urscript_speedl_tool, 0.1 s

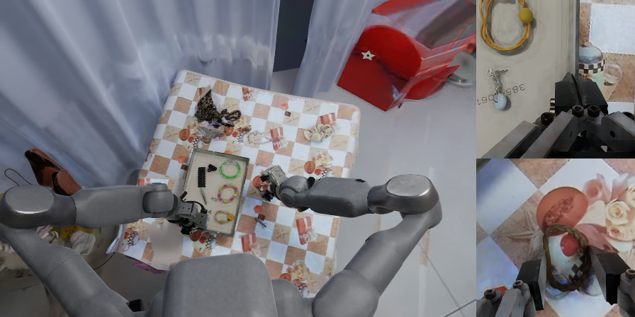R 91 1402 437, -25 92 31, 79 1 61, 42. L -132 1339 273, 39 92 -10, -20 -2 -98, 3. Camera 1415, -1 93 37, 100 1 0

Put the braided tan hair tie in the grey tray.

speedl(in_tool([0.016, 0.003, -0.011, -0.04, 0.05, 0.00]), a=5) # right
rq_move(255) # right
speedl(in_tool([0.000, 0.000, 0.000, 0.00, 0.00, 0.00]), a=5) # left
rq_move(255) # left
